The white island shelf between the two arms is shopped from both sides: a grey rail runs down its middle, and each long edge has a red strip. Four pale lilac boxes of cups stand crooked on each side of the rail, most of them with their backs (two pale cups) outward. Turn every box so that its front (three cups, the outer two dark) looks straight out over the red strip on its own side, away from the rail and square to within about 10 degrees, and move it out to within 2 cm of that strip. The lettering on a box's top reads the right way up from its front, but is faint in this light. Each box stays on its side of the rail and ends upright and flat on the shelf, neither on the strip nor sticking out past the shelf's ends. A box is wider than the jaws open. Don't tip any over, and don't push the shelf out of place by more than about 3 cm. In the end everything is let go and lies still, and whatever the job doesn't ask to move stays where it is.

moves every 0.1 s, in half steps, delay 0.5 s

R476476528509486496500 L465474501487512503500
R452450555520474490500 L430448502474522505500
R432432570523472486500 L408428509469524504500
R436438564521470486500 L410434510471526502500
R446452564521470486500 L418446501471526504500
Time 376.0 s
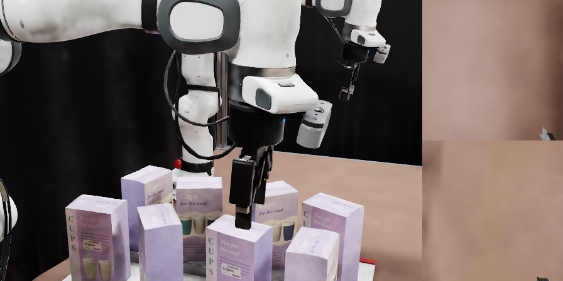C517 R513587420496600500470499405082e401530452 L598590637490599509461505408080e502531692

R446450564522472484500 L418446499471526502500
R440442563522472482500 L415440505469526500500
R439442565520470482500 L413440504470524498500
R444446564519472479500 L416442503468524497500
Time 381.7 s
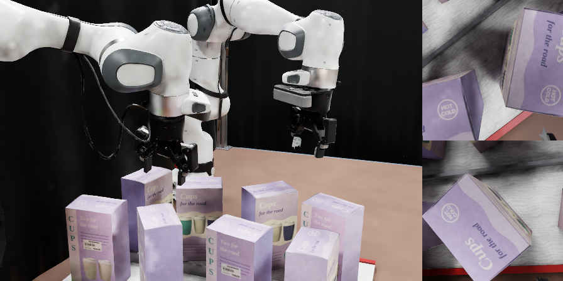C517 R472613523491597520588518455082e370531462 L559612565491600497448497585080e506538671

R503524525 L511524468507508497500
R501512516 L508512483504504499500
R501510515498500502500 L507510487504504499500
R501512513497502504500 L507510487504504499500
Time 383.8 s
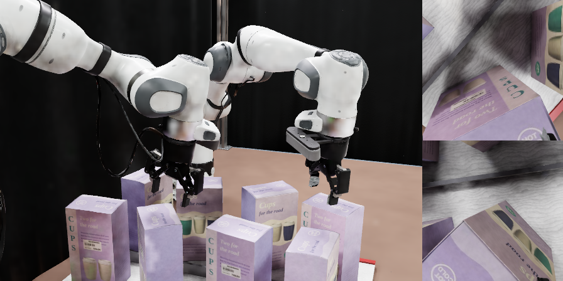C517 R473632539482598510585521452082e392529467 L566630544495599514464485592080e518564643

R500536500 L502538498
R502544500 L503546496
R502534502 L502532498
R500522502 L502520500
R498518500 L500516500
R500512500 L500512500
R500510500500502500500 L500510500500496500500
R500512500 L502512500
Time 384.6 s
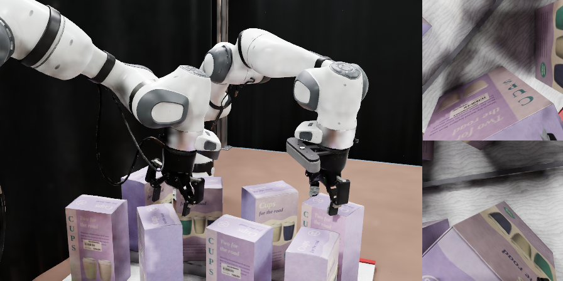C517 R473639539481598510585521452082e395530467 L566637544495599514464485592080e518565642

R500516500500504500500 L502516500498496502500
R500518500500506498500 L502516500498496502500
R500514500 L502514500
R498512500 L500512500
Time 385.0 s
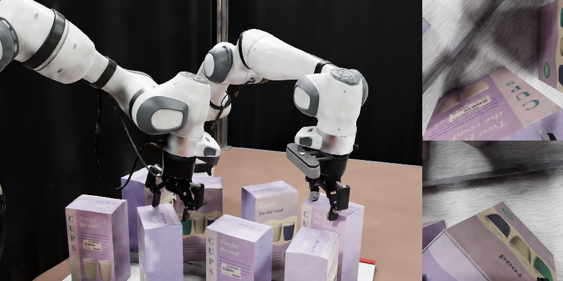C517 R473642539482598510585521452082e396530467 L567640544495599514464485592080e519565642

R498510500 L500512500
R498510500 L500510500
R500510500 L500510500
R500510500 L500510500
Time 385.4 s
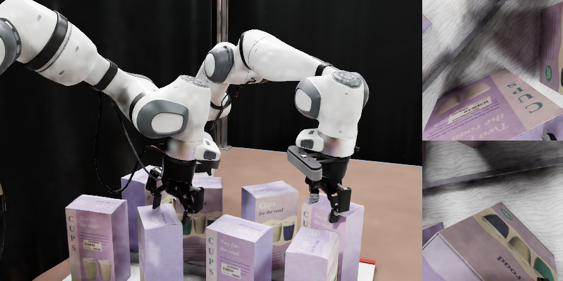C517 R473644539482598510583521449082e397530468 L567642544494599514462485591081e519565642

R500510500 L500510500
R500510500 L500510500
R500510500 L500510500
R500510500 L500510500
R500510500 L500510500
R500510500 L500510500
R498510500 L500510500
R498510500 L500510500
R498510498502508500500 L508510502500482500500
R497510495502516500500 L513510505500464500500
R500510492500524498500 L520510504500460500500
R500510488498530498500 L523510505500460500500
R505510487500530498500 L523510509500462500500
R508510483500530498500 L524510511500462502500
R508512479500530500500 L524510513500462502500
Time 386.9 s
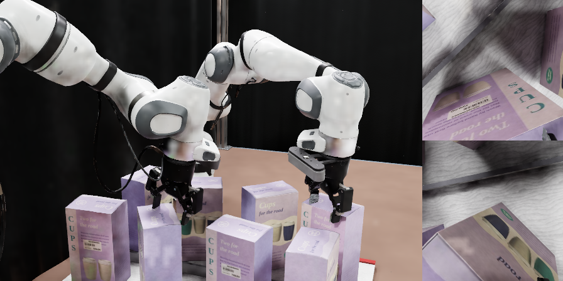C517 R473644539482598512581522446082e396530467 L568642544493599513453485587081e519565643

R505510477498530500500 L521510517502460502500
R503510478498530500500 L519512518502460500500
R501510478498530500500 L517510518502462500500
R499512477500530500500 L518510520500462500500
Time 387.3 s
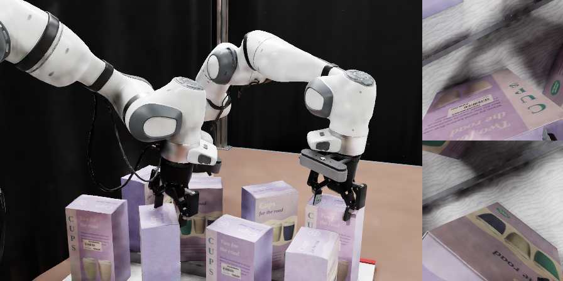C517 R473644538485598515568521430082e393529467 L573642545490599510430486570081e521566643

R499512477500530500500 L520510523500462502500
R497512477498530500500 L519510524500460502500
R494510478498530500500 L515512526502462500500
R494510478498530500500 L503482513502486500500
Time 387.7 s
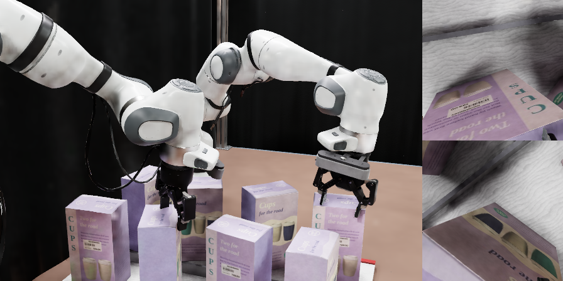C517 R475644535489598518550521416082e390529466 L578642548487599507412486546081e523565645

R494512480498530500500 L495452503500510500500
R495512485498518500500 L495454497500510500500
R495512485500518500500 L500478500503488496500
R494512480500526502500 L500504500506472491500
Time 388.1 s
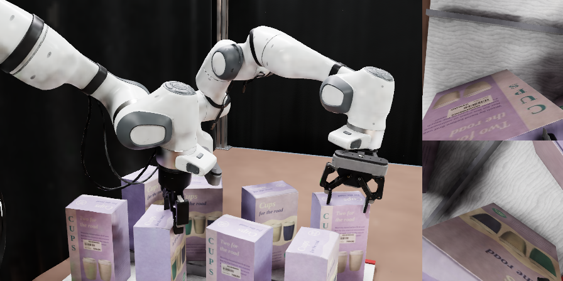C517 R476644532493598520530521407082e385529466 L583642551486599502403485519081e524562648

R492512478498530500500 L500502498507470487500
R488512477496530499500 L496494499507468487500
R486512479498530502500 L500496502504468489500
R486512481498532502500 L502502500502468488500
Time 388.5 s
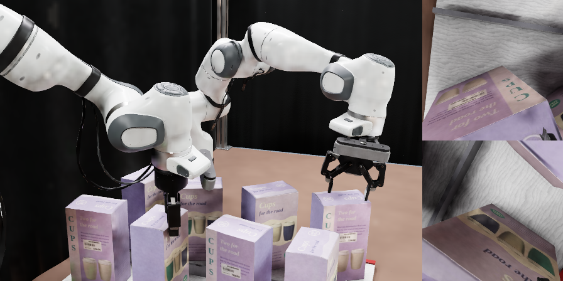C517 R475644530497598521512521403082e381529466 L583634552486599503403486518081e523560649

R488512481498532502500 L500502500502468488500
R486512481498530500500 L498500500502468488500
R484512478498530500500 L500502500502468488500
R484512480498530500500 L502504500500468488500
